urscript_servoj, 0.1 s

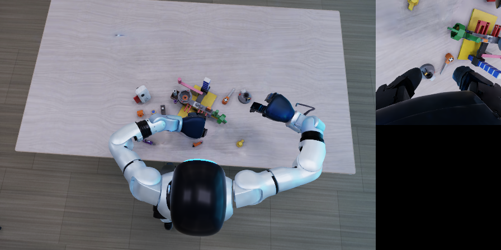R joints -64 -85 67 33 -48 -60 -67, 280 -228 190, 19 34 -92, 22 90 37, 44, tips -19 63 129, -18 115 127, -51 51 53. L joints -60 49 -67 -6 73 -27 18, 246 1 93, 45 -13 -88, -42 -90 -8, 22, tips 2 68 126, 3 96 131, 43 43 56. Camera 31 27 996, 23 1 -97, 3 -100 0
servoj([-1.1139, -1.4803, 1.1731, 0.5756, -0.8411, -1.0537, -1.1762]) # right
rq_move(140) # right
set_thumb([-0.019, 0.063, 0.129]) # right
set_index([-0.018, 0.115, 0.127]) # right
set_middle([-0.051, 0.051, 0.053]) # right
servoj([-1.0428, 0.8611, -1.1623, -0.1067, 1.2806, -0.4654, 0.3099]) # left
rq_move(196) # left
set_thumb([0.002, 0.068, 0.126]) # left
set_index([0.003, 0.096, 0.131]) # left
set_middle([0.043, 0.043, 0.056]) # left

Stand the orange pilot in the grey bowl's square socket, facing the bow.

rq_move(124) # right
servoj([-1.0981, 0.8179, -1.2338, -0.0469, 1.3107, -0.6068, 0.4126]) # left
rq_move(179) # left
set_index([0.003, 0.095, 0.130]) # left
